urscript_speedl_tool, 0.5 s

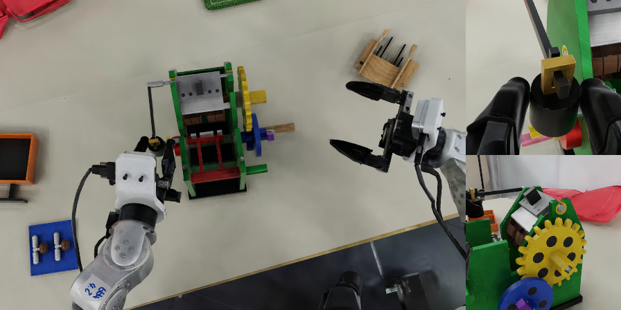R 153 628 217, -95 -11 31, 31 1 95, 81. L -110 673 188, 11 34 93, 99 0 -12, 25. Camera 835, 0 97 25, 100 0 0

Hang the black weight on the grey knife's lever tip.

speedl(in_tool([0.000, 0.000, 0.000, 0.00, 0.00, 0.00]), a=5) # right
rq_move(2) # right
speedl(in_tool([-0.009, 0.002, 0.003, 0.00, 0.00, 0.00]), a=5) # left
rq_move(255) # left
